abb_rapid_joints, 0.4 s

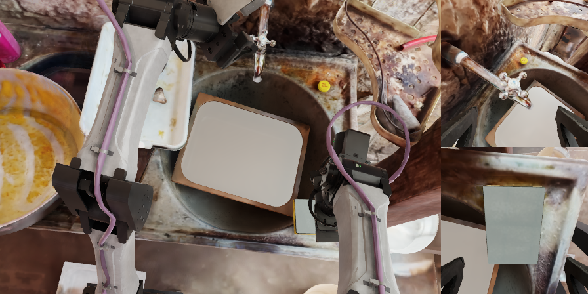R joints -11 84 53 -58 8 73, 231 -228 91, 0 -14 -99, -100 -10 2, 89. L joints -9 122 134 -65 36 37, 493 -15 304, 38 -66 -65, -86 -52 2, 70. Camera 76 -10 851, 34 2 -94, 10 -100 1
T_ROB_R: MoveAbsJ [-11.0,84.0,53.5,-58.2,7.7,73.4], vmax, fine, tool0;
T_ROB_R: g_MoveTo 89.0;
T_ROB_L: MoveAbsJ [-8.8,122.5,134.4,-65.5,36.5,37.4], vmax, fine, tool0;
T_ROB_L: g_MoveTo 70.1;

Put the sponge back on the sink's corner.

T_ROB_R: g_MoveTo 89.4;
T_ROB_L: MoveAbsJ [-8.8,122.6,133.7,-65.0,36.1,37.0], vmax, fine, tool0;
T_ROB_L: g_MoveTo 69.9;
